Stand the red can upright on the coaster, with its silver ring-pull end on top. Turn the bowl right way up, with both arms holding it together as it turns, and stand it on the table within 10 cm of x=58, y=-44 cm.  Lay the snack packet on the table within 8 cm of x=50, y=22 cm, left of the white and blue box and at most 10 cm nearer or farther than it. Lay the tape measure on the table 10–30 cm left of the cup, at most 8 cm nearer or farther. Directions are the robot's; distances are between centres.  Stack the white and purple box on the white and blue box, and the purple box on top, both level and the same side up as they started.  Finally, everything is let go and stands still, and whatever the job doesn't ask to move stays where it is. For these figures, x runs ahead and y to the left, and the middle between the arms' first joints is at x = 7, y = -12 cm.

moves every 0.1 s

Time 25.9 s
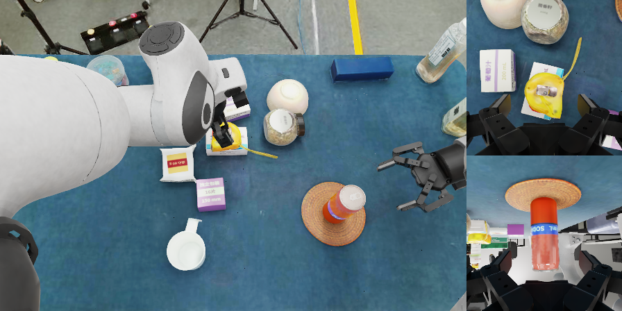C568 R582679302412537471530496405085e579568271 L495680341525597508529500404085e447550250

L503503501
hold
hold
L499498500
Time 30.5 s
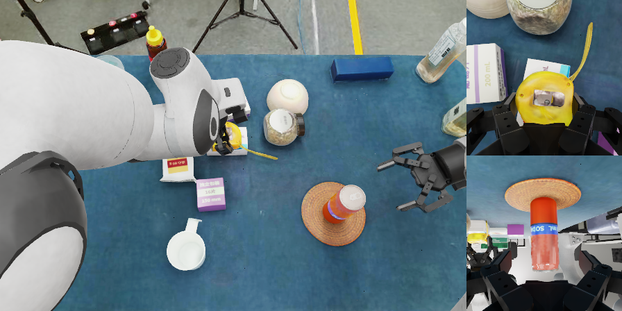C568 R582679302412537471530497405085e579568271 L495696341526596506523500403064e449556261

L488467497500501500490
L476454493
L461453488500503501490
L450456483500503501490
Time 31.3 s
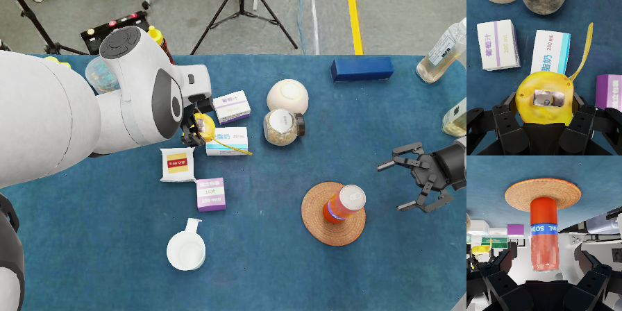C568 R582679302412537471530497405085e579568271 L478685341527596505518500402064e442550252

L454485472500503501490
L463485475
L461484473499502501490
L460484471500502501490
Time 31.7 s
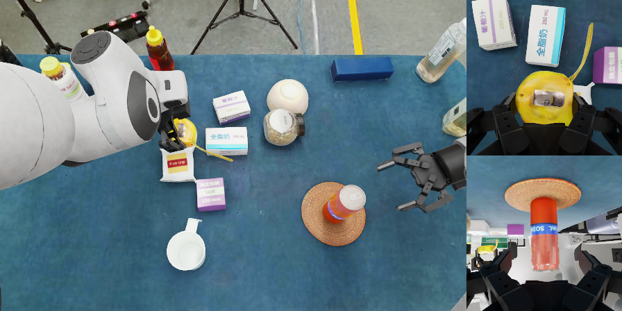C568 R582679302412537471530497405085e579568271 L467685338526596504515500401064e440548249

L456484469500503500490
L465484472
L465484468
L465484465500502500490
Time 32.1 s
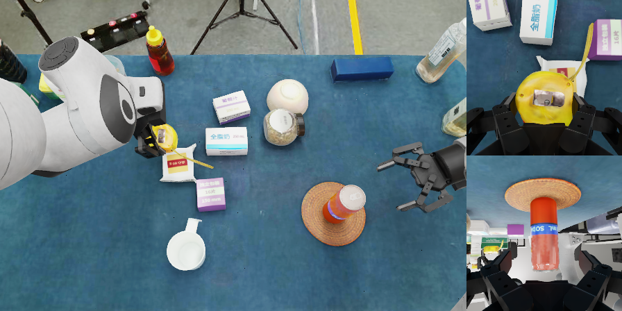C568 R582679302412537471530497405085e579568271 L457685334526596504513500401064e438547246

L462485460500503500490
L470485465
L471485462500502500490
L471485458
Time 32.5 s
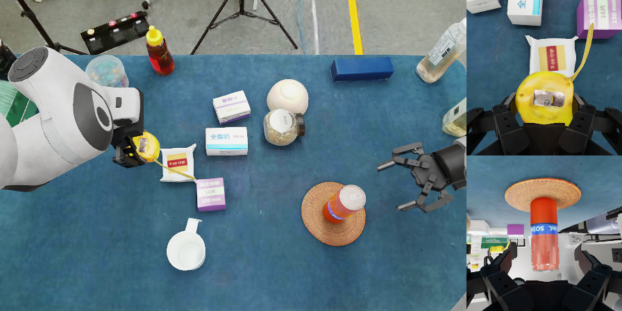C568 R582679302412537471530497405085e579568271 L447685328526597503509500400064e436546241

L468486453500503500490
L476486459
L476486456
L478486453500502500490
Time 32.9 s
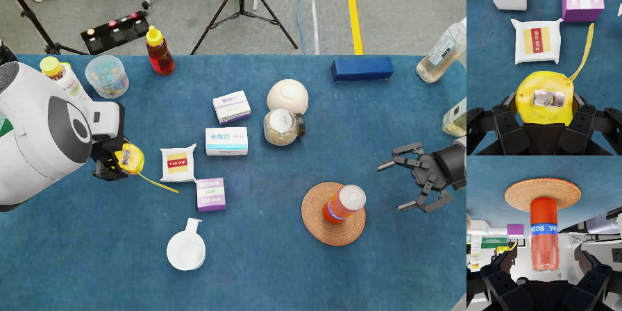C568 R582679302412537471530497405085e579568271 L438685320526597502507500400064e435544235

L475486448500503500490
L481487455
L481487452500503500490
L481488448500504501490
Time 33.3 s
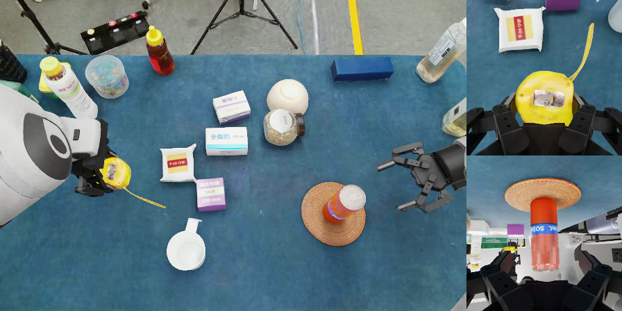C568 R582679302412537471530497405085e579568271 L431684311527596501505500400064e434543228

L479489443500504501490
L484490451500503501490
L485493450500503501490
L485496448500504501490
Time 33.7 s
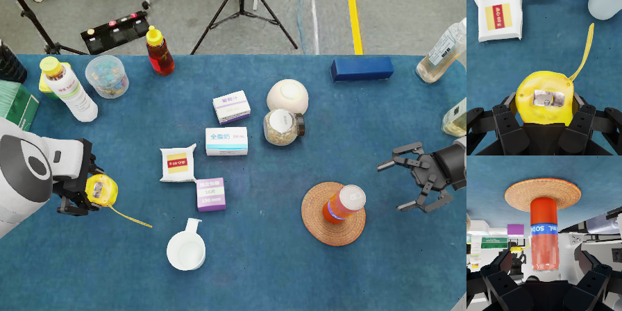C568 R582679302412537471530497405085e579568271 L426684302527596501503500400064e434542221

L483499444500505501490
L488498453500503501490
L489506455500503501490
L491513457500503501490
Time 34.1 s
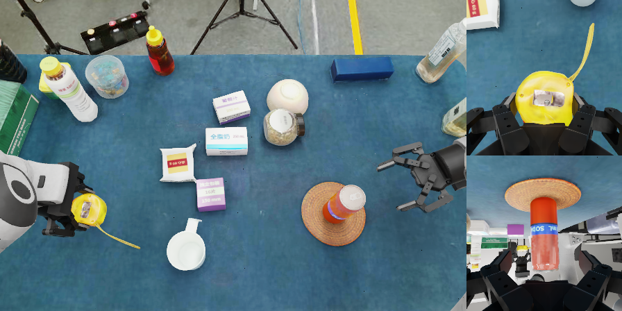C568 R582679302412537471530497405085e579568271 L421686291527596500500500400064e434542215

L489521455500504501490
L492528462500503501490
L495532470
L500532479
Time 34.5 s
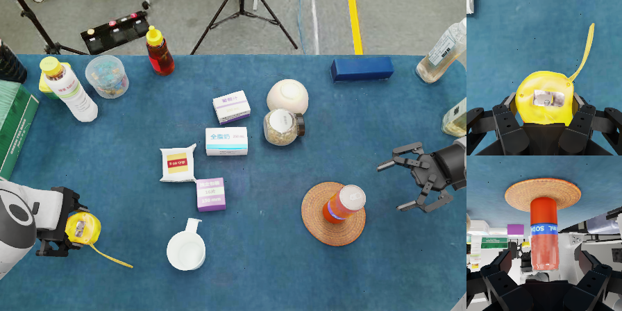C568 R582679302412537471530497405085e579568271 L416693282526597501498501400064e432542217

L504530486
L507526490
L507521492
L506516496
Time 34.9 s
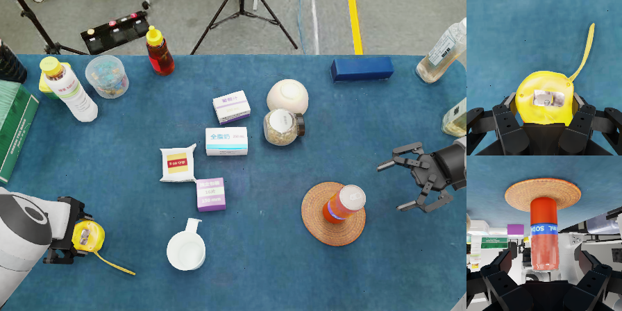C568 R582679302412537471530497405085e579568271 L416701279525597500497500400064e429543228

L505512498
L505510499
L505509498
L505509497
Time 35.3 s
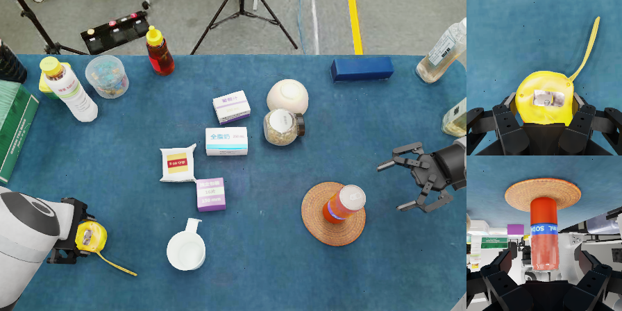C568 R582679302412537471530497405085e579568271 L416705280526597499497500400064e429544234

L505507497
L505504497
L505502497
L500500500
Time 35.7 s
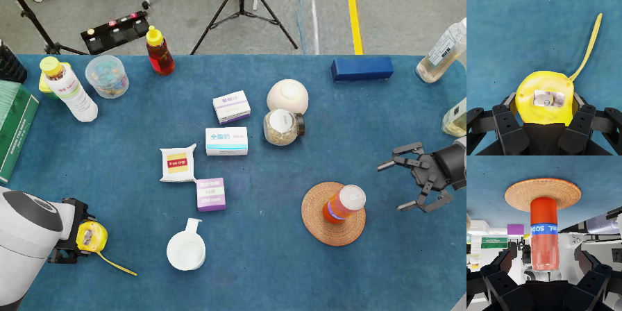C568 R582679302412537471530497405085e579568271 L416706280525597500497500400064e429545237

L500500500500500500490
hold
hold
L502500497
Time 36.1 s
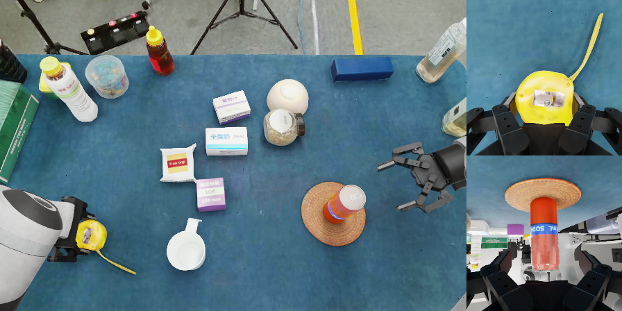C568 R582679302412537471530497405085e579568271 L415706281525597500496501400064e429545238

L502500496
L502500496
L502500496500500500521
L502499496500500500521
L502499496500500500521
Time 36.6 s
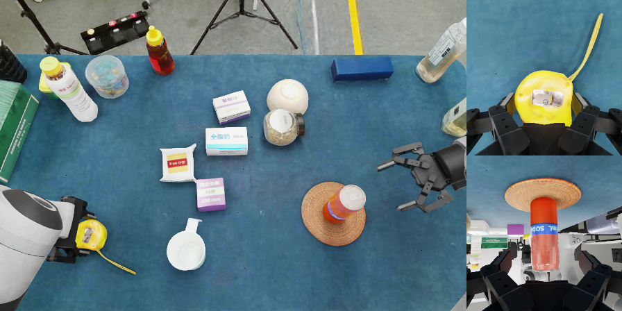C568 R582679302412537471530497405085e579568271 L415706281525597500496501400077e429545237

L502499496500500500514
L502489497
L501478498
L508460506
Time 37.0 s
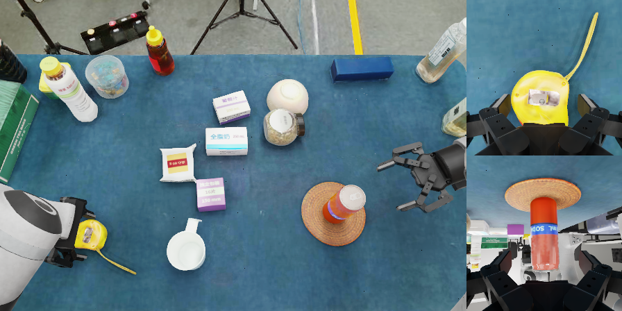C568 R582679302412537471530497405085e579568271 L415706280524597498495499400085e429545237

L516443513502498501500
L526444521503498502500
L533452525504498504500
L536464525503499505500
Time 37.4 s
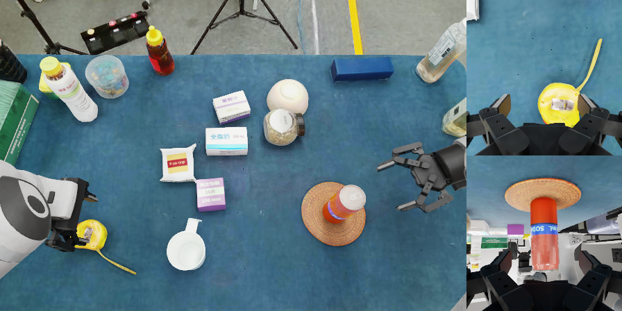C568 R582679302412537471530497405085e579568271 L420693287524597499496500400085e432542220

L528479515501500505500
L528487516499500505470
L530491521499500505470
L533490529499500506471
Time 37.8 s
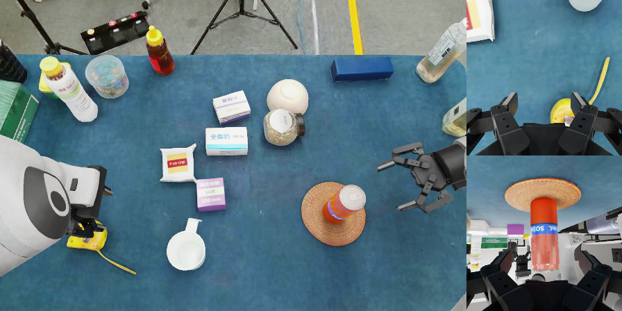C568 R582679302412537471530497405085e579568271 L429689292520598500496501400068e435542216

L527491527500500505487
L527494529499500506500
L528498531499499506500
L531500535499499507500
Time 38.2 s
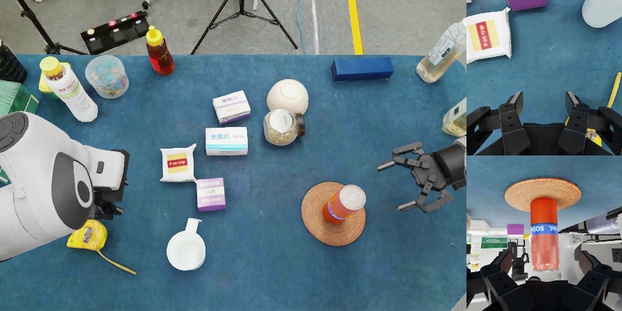C568 R582679302412537471530497405085e579568271 L438686299516599500496501400054e437542217

L526502530499500506500
L528503531499500506500
L529503533499499506500
L533502537499499506500
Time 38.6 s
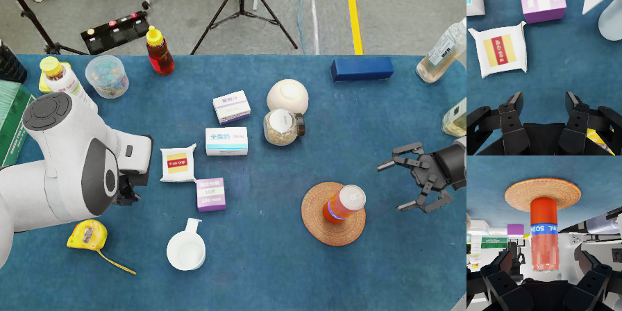C568 R582679302412537471530497405085e579568271 L447686308510599500495500400054e439543225

L527502531500499505500
L527502531500499505500
L524502529500499505500
L523501528500499505500
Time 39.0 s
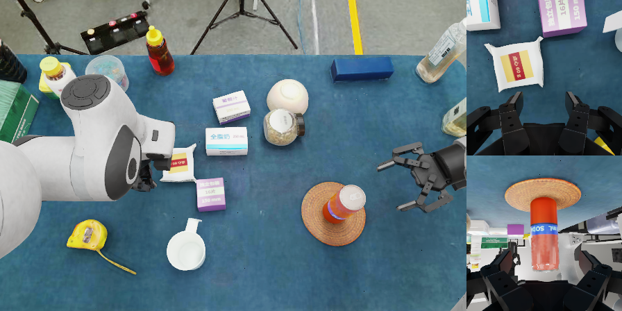C568 R582679302412537471530497405085e579568271 L455687315506600500495500400054e440544233

L522500526500499504500
L519500522500499504500
L515500519499499504500
L511499516499499504500
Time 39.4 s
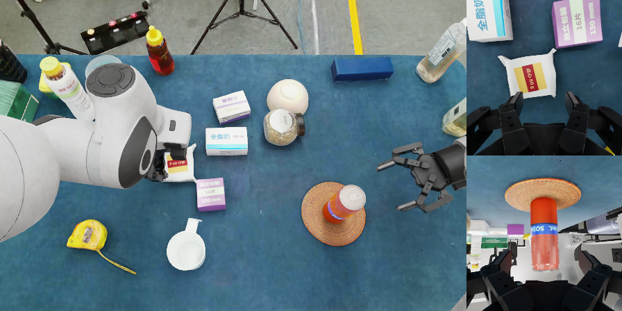C568 R582679302412537471530497405085e579568271 L460687320505600500495500400054e440545238

L509499514499499504500
L508498513500499504500
L508498512500499504500
L508498511500499503500
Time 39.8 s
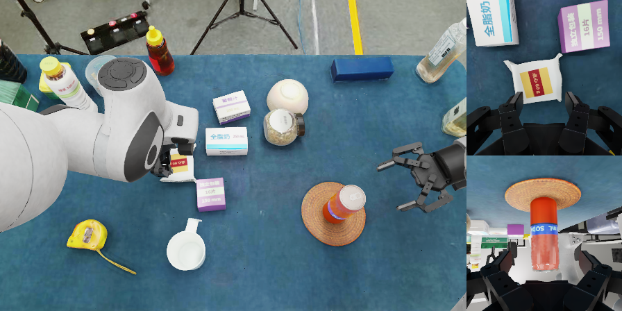C568 R582679302412537471530497405085e579568271 L463687323503600500495500400054e440546241

L507498510499499503500
L504498508499499503500
L502497507499499503500
L501497506500499503500
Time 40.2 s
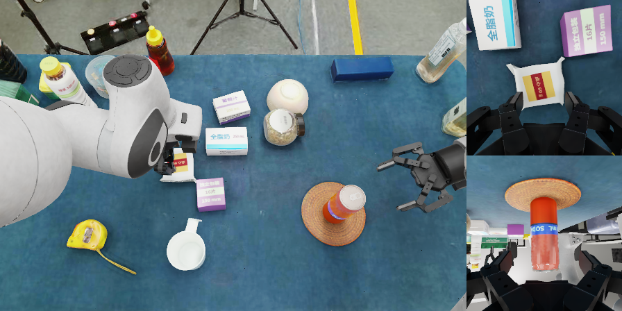C568 R582679302412537471530497405085e579568271 L464688324503600500495500400054e440546242

L500497506500499503500
L500497505500499503500
L500497505500499503500
L500497505
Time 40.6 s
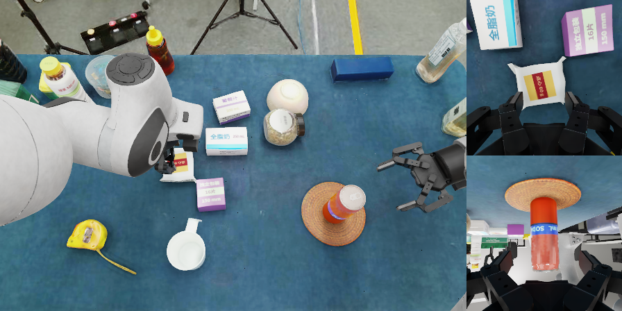C568 R582679302412537471530497405085e579568271 L464687324502600500495500400054e440546242

L500498503
L499500502
L498501501
L498501500
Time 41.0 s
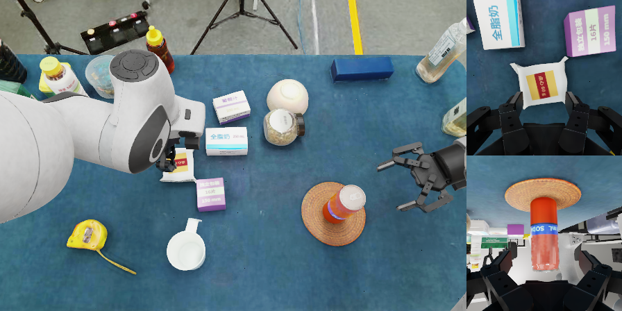C568 R582679302412537471530497405085e579568271 L465687325501600500496500400054e441546242

hold
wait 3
L502507500
L502514501
L504526502501499501475
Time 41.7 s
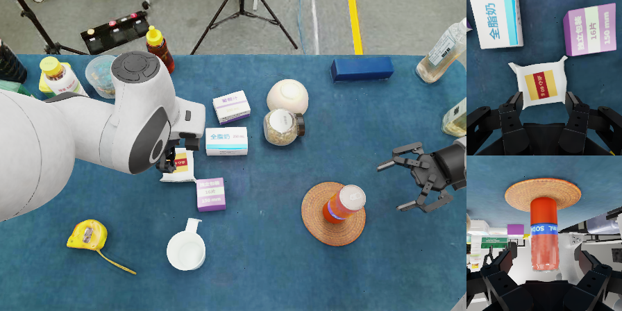C568 R582679302412537471530497405085e579568271 L464688325500600499496499400054e441546243

L505537504501499500475
L505540504501499499476
L504540504500499499492
L502531504
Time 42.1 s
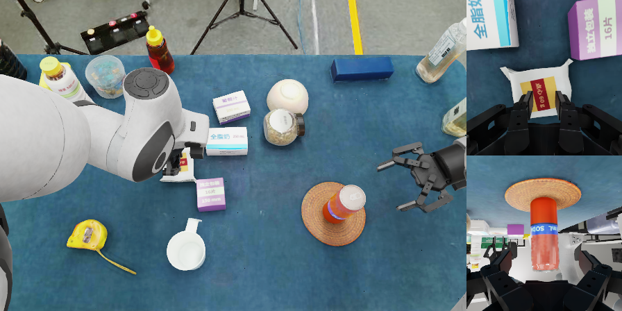C568 R582679302412537471530497405085e579568271 L465699325499600499496499400029e441550252

L502523505
L502512505
L502506505
L493506503
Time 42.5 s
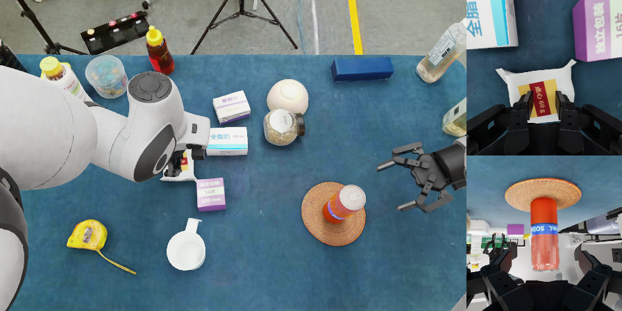C568 R582679302412537471530497405085e579568271 L465702325499600499496499400029e441552256

L484506502
L470506502
L458506501
L449506499
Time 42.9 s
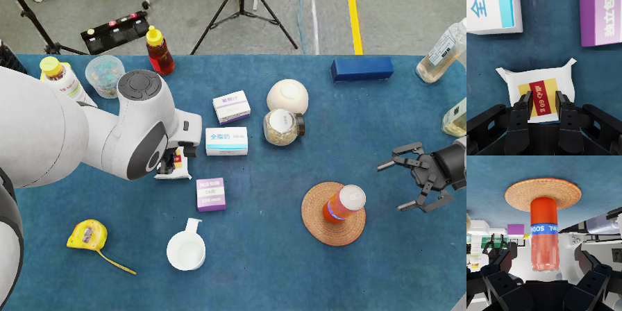C568 R582679302412537471530497405085e579568271 L461702327498600500498500400029e440552256

L444506496
L444506492
L445505489
L446505487
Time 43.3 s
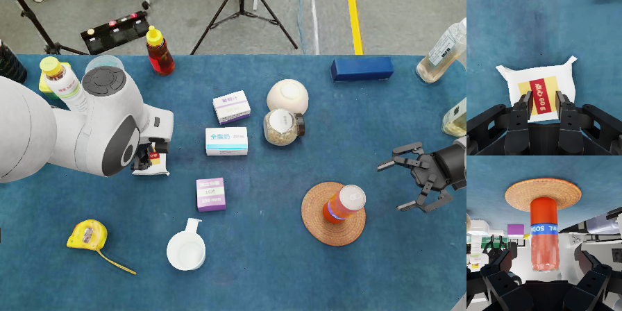C568 R582679302412537471530497405085e579568271 L446702329498600500497500400029e435552257

L447505485
L447504484
L449504483
L462504483
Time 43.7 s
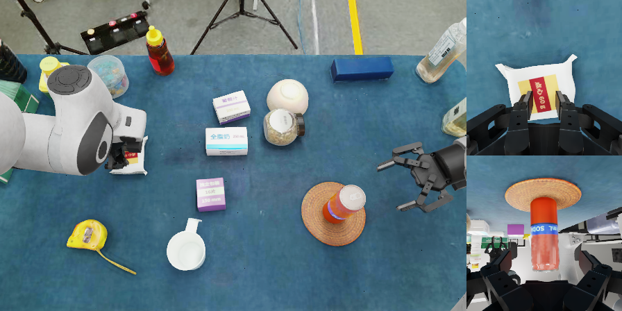C568 R582679302412537471530497405085e579568271 L430702330498600500496500400029e430552256

L467504483
L473504484
L475504484
L476504485
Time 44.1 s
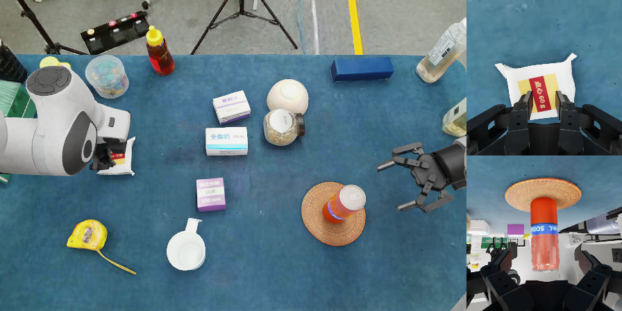C568 R582679302412537471530497405085e579568271 L422702329497600500496500400029e428552256

L481504486
L484504486
L486504487
L486504487500500497500
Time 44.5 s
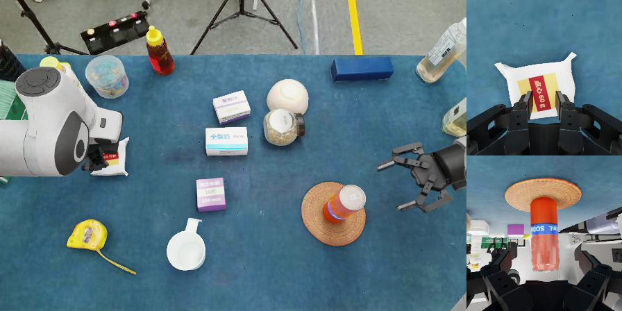C568 R582679302412537471530497405085e579568271 L418702329497600500496500400029e427552255

L486504488500500497500
L485503488
L485503488
L489503489
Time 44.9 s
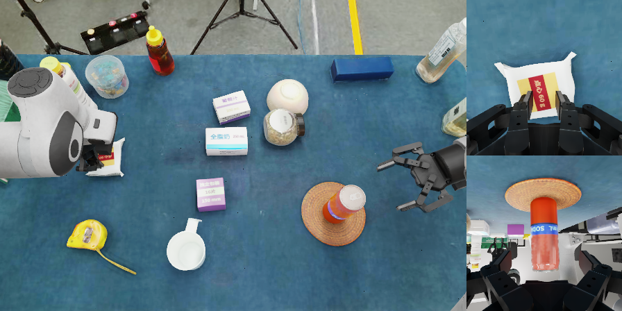C568 R582679302412537471530497405085e579568271 L415702328498600500496500400029e426552255

L492503489
L495504490
L496504490
L496504490
L496504490
L496503490
L496503490
L496504490
L496504490
L496503490
L496503490
L496503490
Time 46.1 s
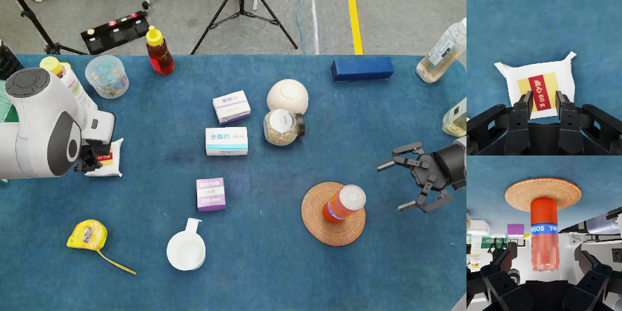C568 R582679302412537471530497405085e579568271 L415702328498600500496500400029e426552255

L496493490500499497540
L496482490500499497540
L510470497500498498540
L525459504500496498540
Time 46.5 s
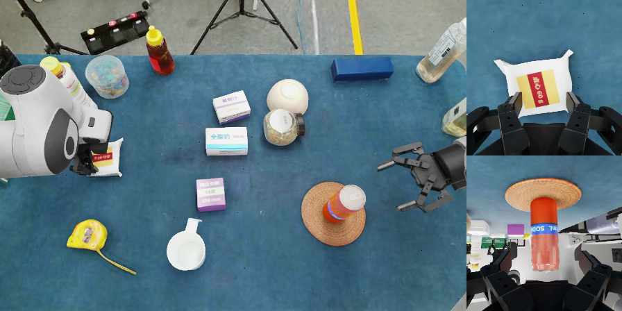C568 R582679302412537471530497405085e579568271 L414699328498600499497499400063e427551253

L540461512501495498528
L549467517502494498515
L552477518502493498500
L539486511501494497500
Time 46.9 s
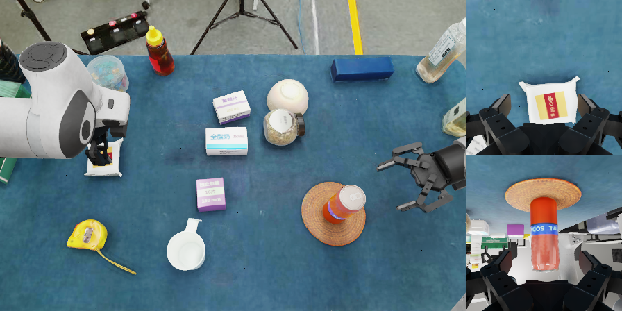C568 R582679302412537471530497405085e579568271 L427691333497600500501500400084e431549249

L537492512500494497500
L536495514500493497500
L541496518500493497500
L535499515500494497500
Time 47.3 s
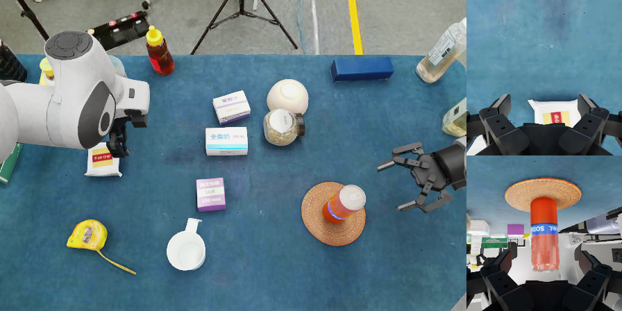C568 R582679302412537471530497405085e579568271 L437689337498600501506501400084e433549250

L538501516499495497500
L539502518499494497500
L543502521499493498500
L535501517500495498500
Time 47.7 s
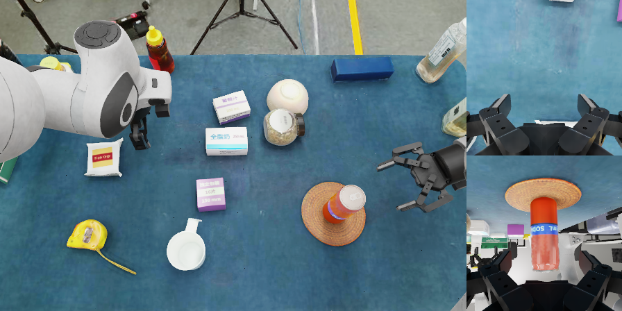C568 R582679302412537471530497405085e579568271 L446689342499600500511501401084e435550254

L537501518500495498500
L537501519500495499500
L541501521499494499500
L533501518499496499500
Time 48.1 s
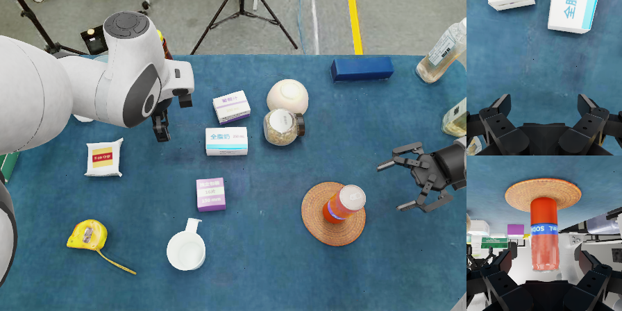C568 R582679302412537471530497405085e579568271 L457689347499600500516501401084e438553258

L535501519500496499500
L536501520500496499500
L540500522500495499500
L533500518500496499500
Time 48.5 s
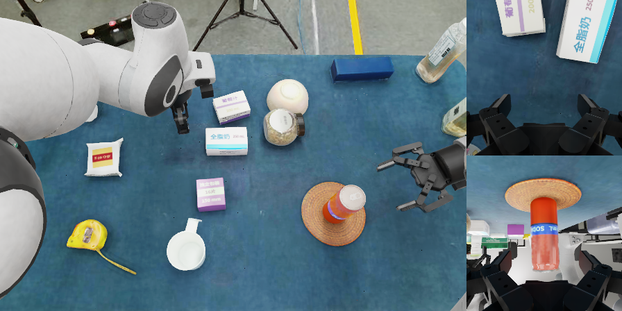C568 R582679302412537471530497405085e579568271 L469689352500600500521500402084e441556263

L535500519500496500500
L537500520500495500500
L541500523500495500500
L533500519500496499500
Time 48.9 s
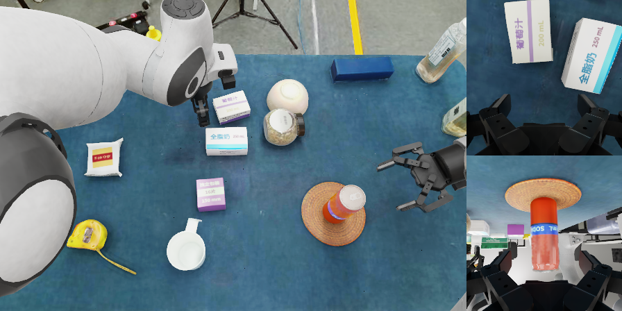C568 R582679302412537471530497405085e579568271 L480690357499600500526501403084e445560267

L533500519500496499500
L529500519500496499500
L527499518500496499500
L525499517500497500500
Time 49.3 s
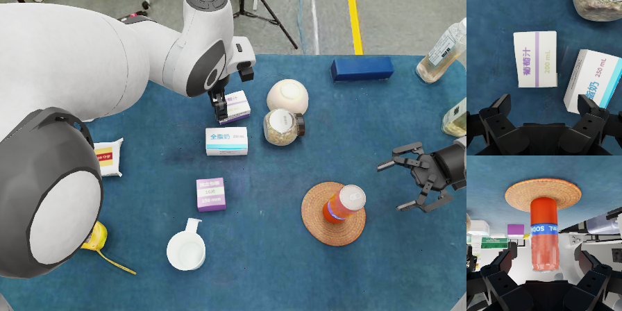C568 R582679302412537471530497405085e579568271 L489690361500600500529500404084e448563271

L521499515500497500500
L518498513
L515498511
L512497510
